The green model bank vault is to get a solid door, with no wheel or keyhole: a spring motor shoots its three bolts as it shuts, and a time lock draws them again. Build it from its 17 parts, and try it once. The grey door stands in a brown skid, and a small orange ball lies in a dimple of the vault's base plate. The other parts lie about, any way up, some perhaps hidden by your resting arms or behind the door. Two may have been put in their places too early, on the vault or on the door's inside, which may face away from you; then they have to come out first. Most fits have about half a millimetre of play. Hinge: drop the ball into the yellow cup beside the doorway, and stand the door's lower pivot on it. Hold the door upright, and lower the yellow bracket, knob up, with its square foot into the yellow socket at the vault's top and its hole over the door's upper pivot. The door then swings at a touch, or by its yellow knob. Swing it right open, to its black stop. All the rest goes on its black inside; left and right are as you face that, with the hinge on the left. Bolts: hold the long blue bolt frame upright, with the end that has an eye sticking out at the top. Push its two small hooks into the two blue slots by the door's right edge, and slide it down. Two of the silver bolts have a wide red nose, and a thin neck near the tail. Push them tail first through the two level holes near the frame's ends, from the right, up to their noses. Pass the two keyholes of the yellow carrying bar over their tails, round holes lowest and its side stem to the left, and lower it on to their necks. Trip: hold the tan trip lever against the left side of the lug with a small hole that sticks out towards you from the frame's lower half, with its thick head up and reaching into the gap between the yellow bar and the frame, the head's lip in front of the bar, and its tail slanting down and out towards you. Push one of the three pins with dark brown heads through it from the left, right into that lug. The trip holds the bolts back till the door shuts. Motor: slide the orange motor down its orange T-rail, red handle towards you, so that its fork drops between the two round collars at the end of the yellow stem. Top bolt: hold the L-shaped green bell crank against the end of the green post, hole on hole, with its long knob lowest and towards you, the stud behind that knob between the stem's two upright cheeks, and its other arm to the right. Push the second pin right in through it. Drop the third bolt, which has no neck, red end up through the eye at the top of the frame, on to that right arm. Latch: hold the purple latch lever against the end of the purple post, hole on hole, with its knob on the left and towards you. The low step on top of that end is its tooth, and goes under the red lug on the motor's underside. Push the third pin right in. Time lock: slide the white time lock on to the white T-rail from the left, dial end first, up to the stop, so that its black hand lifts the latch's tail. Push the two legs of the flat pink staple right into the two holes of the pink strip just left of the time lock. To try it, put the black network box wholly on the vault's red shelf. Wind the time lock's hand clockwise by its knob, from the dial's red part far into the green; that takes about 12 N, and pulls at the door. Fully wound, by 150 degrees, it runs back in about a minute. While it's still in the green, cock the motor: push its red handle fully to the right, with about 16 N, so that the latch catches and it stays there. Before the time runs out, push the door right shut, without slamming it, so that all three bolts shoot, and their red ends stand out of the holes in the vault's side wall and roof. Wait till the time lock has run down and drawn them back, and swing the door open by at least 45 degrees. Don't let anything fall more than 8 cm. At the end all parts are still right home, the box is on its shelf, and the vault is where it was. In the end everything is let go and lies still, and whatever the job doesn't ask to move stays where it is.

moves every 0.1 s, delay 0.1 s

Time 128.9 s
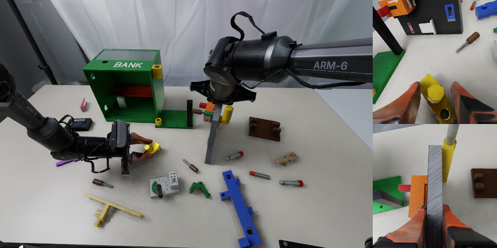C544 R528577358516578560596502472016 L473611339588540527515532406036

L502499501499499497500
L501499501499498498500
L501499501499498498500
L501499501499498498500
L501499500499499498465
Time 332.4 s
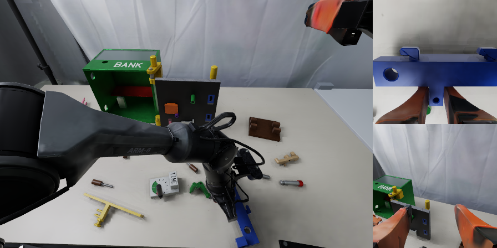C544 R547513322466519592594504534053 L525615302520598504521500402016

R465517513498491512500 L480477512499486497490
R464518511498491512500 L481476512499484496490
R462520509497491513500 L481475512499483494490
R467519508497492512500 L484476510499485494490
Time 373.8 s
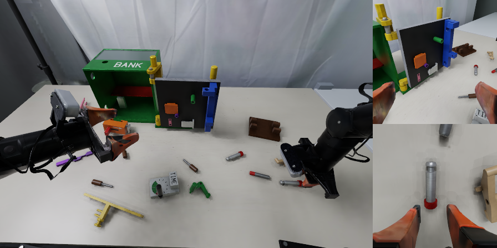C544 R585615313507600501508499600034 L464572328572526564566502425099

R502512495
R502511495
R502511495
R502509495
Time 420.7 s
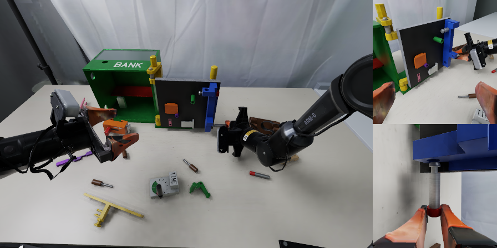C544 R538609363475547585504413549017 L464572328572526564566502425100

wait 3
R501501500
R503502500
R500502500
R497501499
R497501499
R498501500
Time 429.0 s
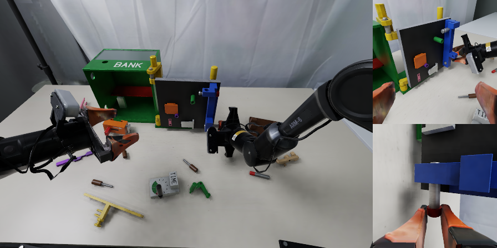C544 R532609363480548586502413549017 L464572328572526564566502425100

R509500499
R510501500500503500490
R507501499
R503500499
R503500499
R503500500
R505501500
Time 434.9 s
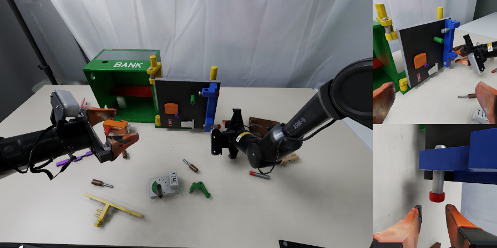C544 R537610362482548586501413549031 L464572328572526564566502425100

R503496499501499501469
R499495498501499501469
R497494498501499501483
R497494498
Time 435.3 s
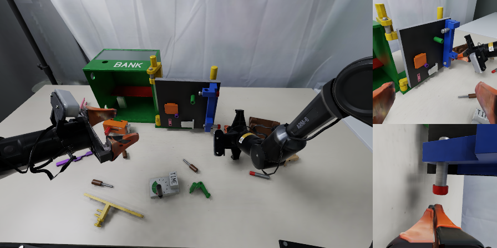C544 R538610361481549585501413550000 L464572328572526564566502425100

R497494498
R496494498
R496493499
R496493500
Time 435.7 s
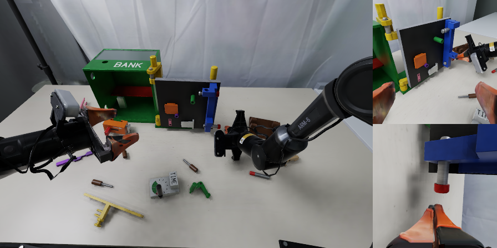C544 R538610360482549585501414550000 L464572328572526564566502425100

R496493500
R496494500
R496494501
R496494501
R496494501
R496494501
R496494501
R496494501
R497494501
R497495501
R498497500
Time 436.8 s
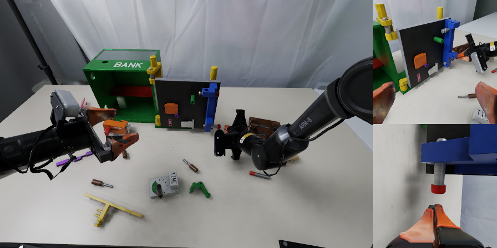C544 R538609361481548586501413549000 L464572328572526564566502425100

hold
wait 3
R497499501
R495500501
R490499502
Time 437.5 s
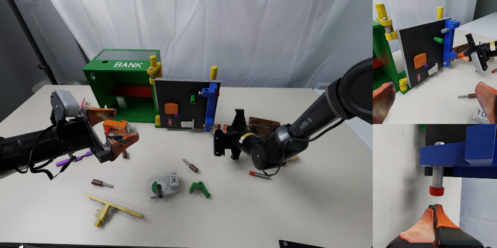C544 R537609360480548586501413549000 L464572328572526564566502425100

R486499503
R483499504
R482501504
R485503503
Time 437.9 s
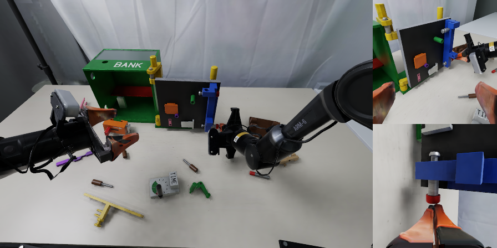C544 R531607361480546587502412547000 L464572328572526564566502425100

R488505502
R490505501499499499500
R490503501500498499500
R490502501500497499500
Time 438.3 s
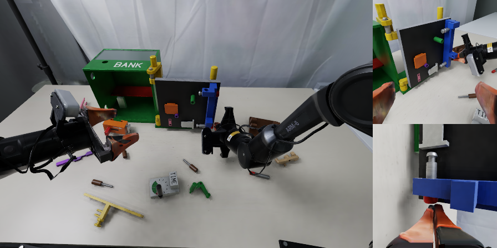C544 R528607361480546587502412547000 L464572328572526564566502425100

R492502502
R493502502
R493502502
R493502501
R496503502
R499505502499500499500
R501506503
R502506503499501498500
R501505502
R500504502
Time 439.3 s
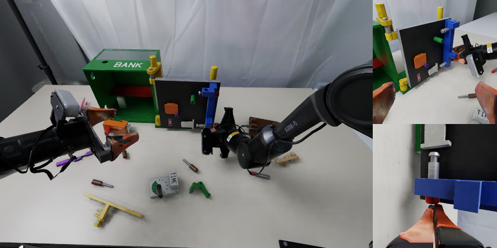C544 R528607361480546586502412547000 L464572328572526564566502425100

R500504502
R500504502
R499504502
R499504502
R499504502
R499504502
R499504502
R500504502
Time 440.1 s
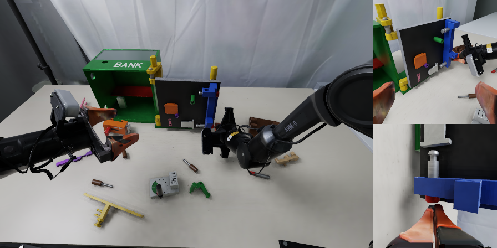C544 R529607361481546587502412547000 L464572328572526564566502425100

R500503501
R500503501
R499502500
R499502500
R500502500
R500502500
R500502500
R500502500
R500502500
R500502500
R499502500
R508497489 L495501506497495499500
R517492478 L490501513495490499500
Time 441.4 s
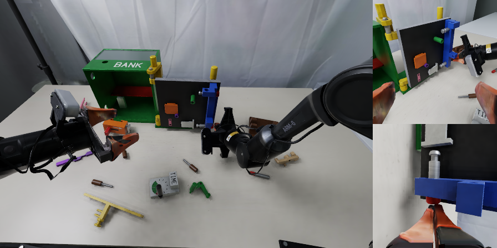C544 R529608362481546587501412547000 L464572328572527564566502425100

R521489472 L487502516494487498500
R518483473497500508540 L482501519493482497500
R513479476495500515540 L478501521492479497500
R509479478492500520540 L474502520491477496500
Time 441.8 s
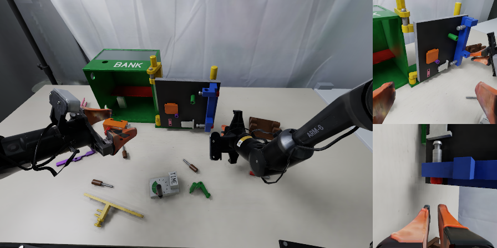C544 R534602353478547585507413550030 L459574333561531573578495438100

R506483478491499522540 L472503519490477495500
R505485478490499522540 L472504515490477494500
R504486478490500523540 L473504512490478494500
R504486478489500522524 L474506508489478493500
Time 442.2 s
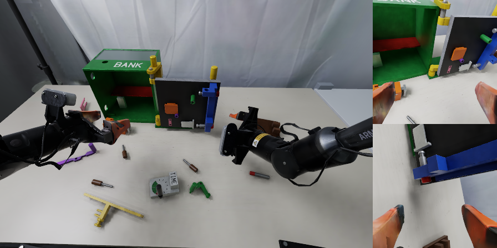C544 R535597348467548582525421556082 L451576338545537581589486457100

R505486478489500522510 L475507506489478493500
R505486478489499522500 L476508502488479492500
R505486478489499522500 L477509500488479491500
R504486477489499522500 L479510496487480490500
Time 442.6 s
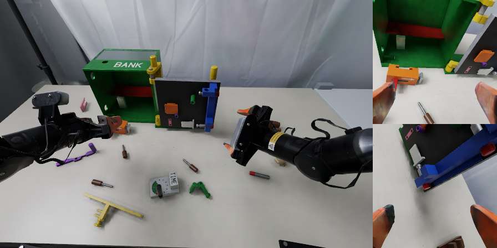C544 R537590341454546576546438564099 L442581339526547584595474485100

R503484477490500523500 L482511494487481490500
R503483478490500523500 L485512491487481490500
R503483478490500523500 L487513489486482490500
R503483478490499523500 L489514486486483490500
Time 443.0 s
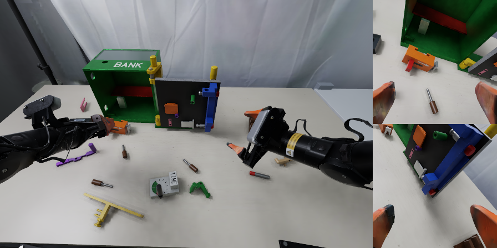C544 R538584335444541572559459569099 L437586336513558580592463512100

R502483477490499523500 L491515484485484489500
R502483478490499523500 L495515481485484488500
R502483478490500523500 L497515480485484488500
R502482478490500523500 L500514478484485488500
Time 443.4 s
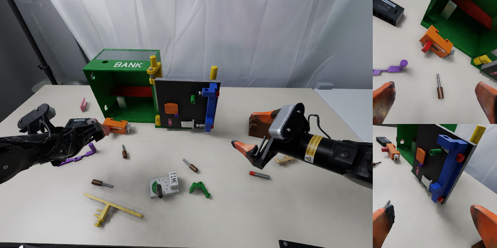C544 R540578330435532569567482572099 L434592329507571570584457534100

R502482478490500523500 L503514477484485488500
R501488484493499516500 L506514475483486488500
R499495489496499509500 L508514473483486487500
R499499494499500503500 L511513471483487487500
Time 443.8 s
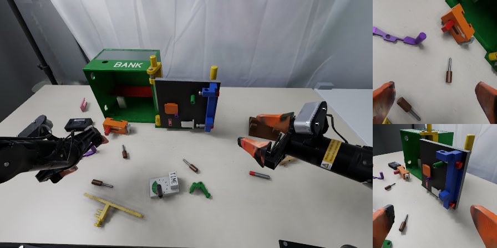C544 R540573325430525567569501572099 L435597322506581559572456553100

R500501496 L514512470483488487500
R501501497 L516511469482488487500
R501501498 L518510469481489487500
R501500498 L520508468481489487500
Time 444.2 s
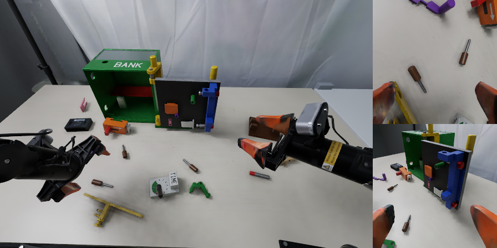C544 R540573324430524567569502572099 L439602312511590543558459571100

R501500498 L522507468481490487500
R501500498 L515504478487493491500
R501500498 L515502480488494492500
R501501498 L515501481488495492500
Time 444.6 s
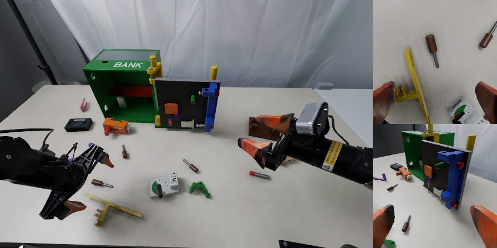C544 R540573325430524567569502572099 L445604303519594527544467584100

R500501498 L515501480488495492500
L511501485491497495500
L510501487492497496500
L509501488492497496500
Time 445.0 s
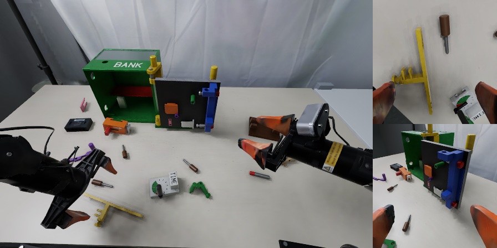C544 R540573324430524567569503572099 L448604299524595519538473588100

L509501488492497496500
L508500489493498496500
L508500490493498497500
L508500490493498497500
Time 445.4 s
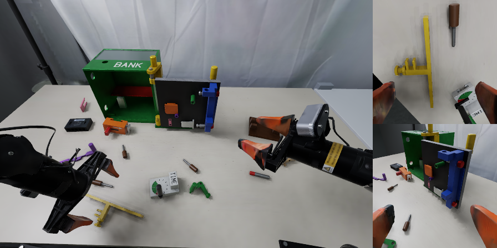C544 R540574324430524567569503572099 L451605296528595515534476591100

L508500490493498497500
L506500492494498497500
L504500494496499498500
L503500496
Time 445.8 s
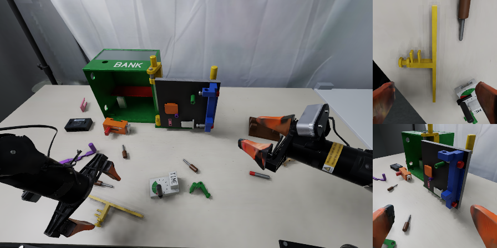C544 R540574324430524567570503572099 L452605294530595511531480593100

L502500497
L501500497
L501500497
L501500497
L501500497
L501500497
L501500498
hold
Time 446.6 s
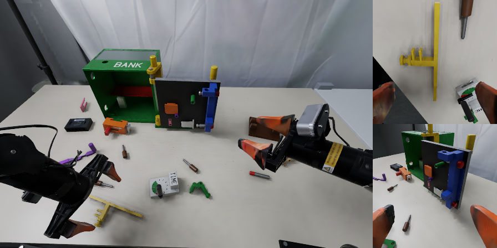C544 R540574324430524567570503572099 L453605293531595509531481593100

hold
hold
hold
L503508501501500500460
L506516501502500500460
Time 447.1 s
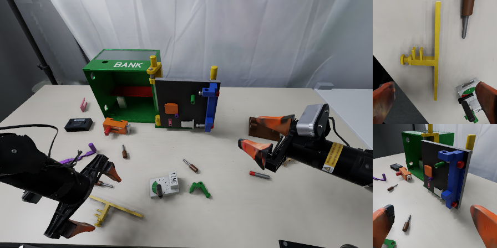C544 R540574324430524567570503572099 L453605293531595508531482593093

L507521502503500500460
L505521504505500500460
L504518504505500500469
L502512503504500500486
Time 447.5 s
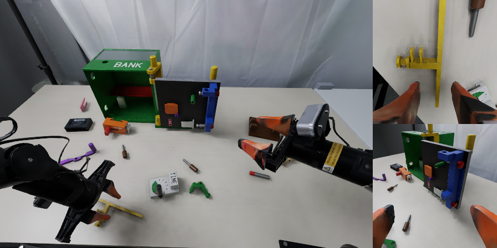C544 R540574324430524567570503572099 L456611293532594509531480593026

L501510503503500500500
L500509503
L500510502503501501500
L500510501503501501500
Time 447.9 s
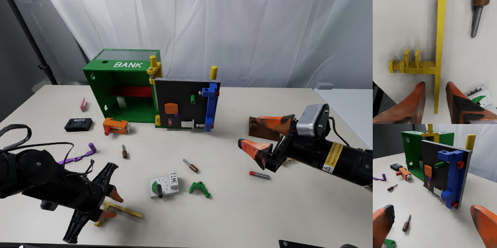C544 R540574324430524567570503572099 L457614294532594511530479593023

L500510501503500501500
L500510501
L499507502
L497504501
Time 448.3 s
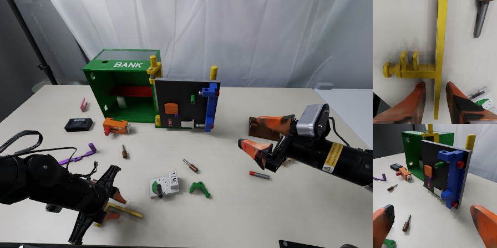C544 R540574324430524567570503572099 L458617294533594512530477593023

L496503500
L496502500
L496502500
L496502500
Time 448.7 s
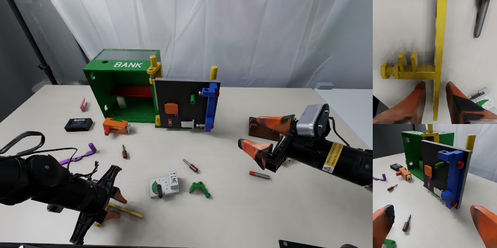C544 R540574324430524567570503572099 L458617294533594513530477593023

L496502500
L496502500
L496502500
L497502500
L498501500
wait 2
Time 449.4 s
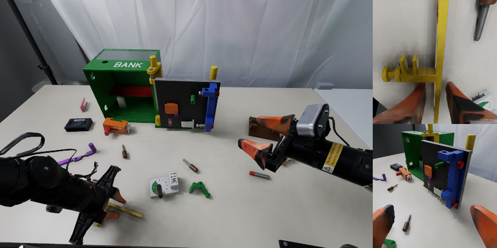C544 R540574324430524567570503572099 L457617294532594513530477593023

L499501500501501500477
L499501499501501500477
L500500500500501500491
L499500500500500500495
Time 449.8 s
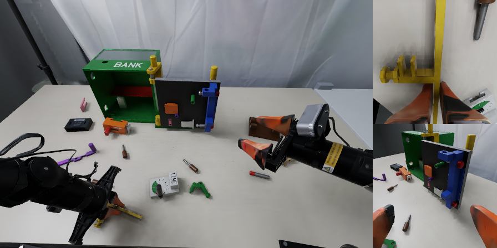C544 R540574324430524567570503572099 L457617294532594513531476592006

L499500500500499500495
L500500500500499500495
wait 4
L499487500
L499475501
L509462511507504497495
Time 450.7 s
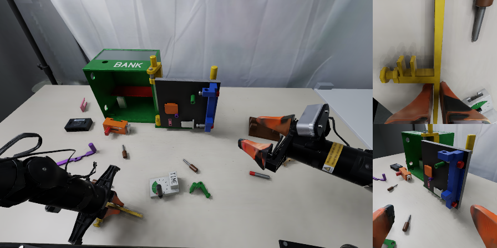C544 R540574324430524567570503572099 L457614295532594515530475592006

L519455519512509495495
L526454526517511493495
L528454527519512493495
L528456526521513493495
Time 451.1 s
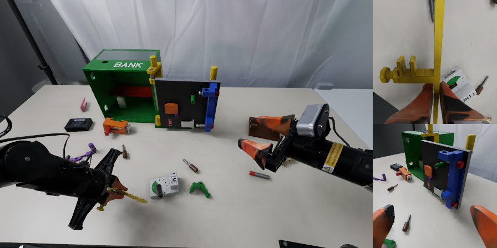C544 R540574324430524567570503572099 L464601301539589525536460584006

L529457526522513494495
L529457528524513495495
L529457530524512495495
L528459531525511497495
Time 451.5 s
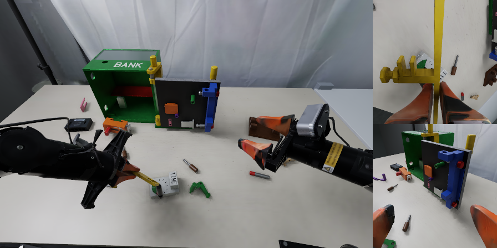C544 R540574324430524567570503572099 L472590309548579538545441567006

L528462531526510498495
L527467532526509500495
L526472533525508502495
L524477534525506506495
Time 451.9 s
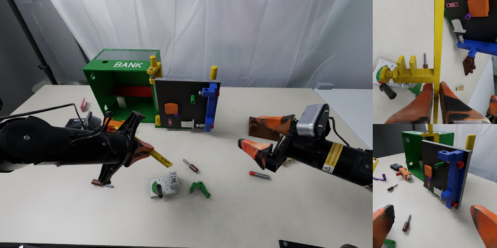C544 R540574324430524567570503572099 L481581318553567552551426544006

L522481534525505508495
L520486534524503510495
L519490534524503512495
L517494532523502515495
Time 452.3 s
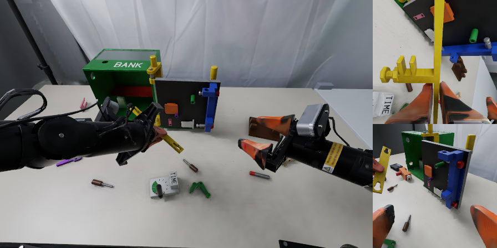C544 R540574324430524567570503572099 L488579328550559564561424523006

L515496531522500516495
L513499529521499517495
L511501527520498518495
L511502525519498518495
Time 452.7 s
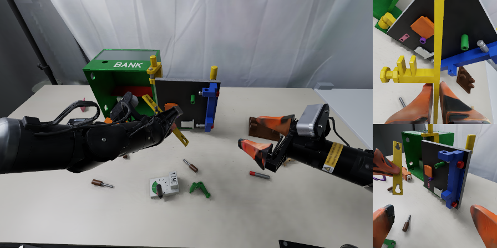C544 R540574324430524567570503572099 L492581335541553574573432508006

L511503523518498519495
L511504521517498519495
L511505519516497520495
L511505517516497520495
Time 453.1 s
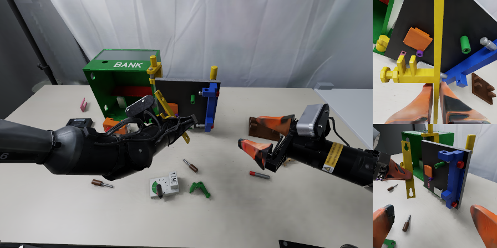C544 R540574324430524567570503572099 L496586342527546584588452498006

L512505515516497520495
L514505514515497520495
L515505512515496521495
L519506510515496521495
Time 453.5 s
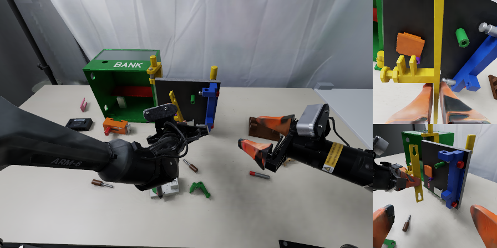C544 R540574324430524567570503572099 L501590346516538591597475494006

L519505508514496519495
L514502506510497513495
L511499508508497509495
L510498509507497507495
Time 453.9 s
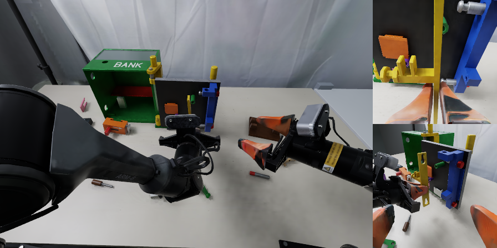C544 R540574324430524567570503572099 L506594347508530595599492494006

L510497510506498506495
L509497509505498505495
L505495509503499503495
L502494510503499501495
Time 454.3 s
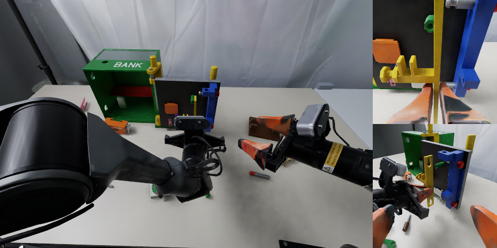C544 R540574324430524567570503572099 L509595350505526597600499495006

L501493510
L500493512
L500493511
L500493509
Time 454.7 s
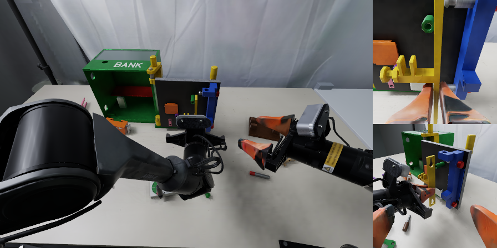C544 R540574324430524567570503572099 L509595352504525597600500496006

L501494506
L502494505
L502494504
L502494504
L502493504
L502493504
L502494504
L502494504
L502493504
L502493504
L502494504
L502494504
L502494504
L502493504
L502493504
L501494504
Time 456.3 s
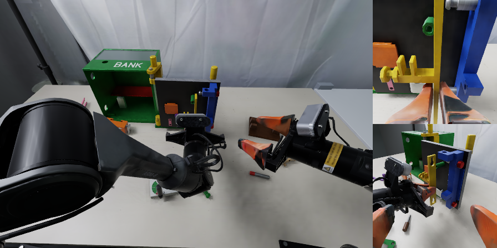C544 R540574324430524567570503572099 L509595353504524597600500496006

L501495504
L501495503
L501495503
L501495503
L501495503
L501495503
L501495503
L501496502
L501497501
L501498500
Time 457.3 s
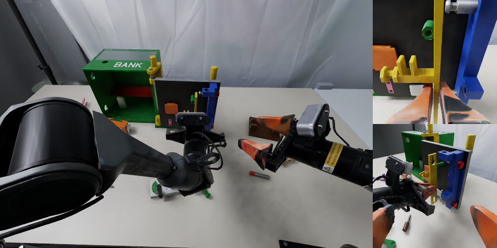C544 R540574324430524567570503572099 L509594353504523597600500496006

L501498500
hold
hold
L501499502
L502498503
L501499503
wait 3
